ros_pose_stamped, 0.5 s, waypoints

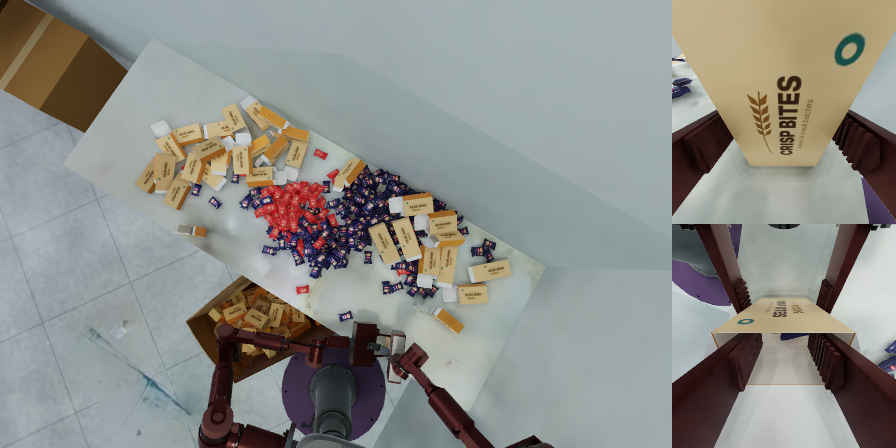R 326 -123 95, 1 -10 -100, 99 16 0, 38. L 323 -116 56, 16 -95 -28, -99 -17 1, 67. Camera 585 188 1441, 10 3 -99, 29 -96 0
right_pose: {position: {x: 0.3256, y: -0.1233, z: 0.0951}, orientation: {x: 0.647, y: 0.761, z: -0.032, w: 0.036}}
right_gripper: {position: 0.0380}
left_pose: {position: {x: 0.3225, y: -0.1165, z: 0.0563}, orientation: {x: 0.615, y: -0.513, z: 0.454, w: 0.389}}
left_gripper: {position: 0.0668}

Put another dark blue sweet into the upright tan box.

right_pose: {position: {x: 0.3238, y: -0.1192, z: 0.1956}, orientation: {x: 0.646, y: 0.762, z: -0.033, w: 0.035}}
right_gripper: {position: 0.0353}
left_pose: {position: {x: 0.3225, y: -0.1165, z: 0.0564}, orientation: {x: 0.616, y: -0.513, z: 0.454, w: 0.389}}
left_gripper: {position: 0.0637}
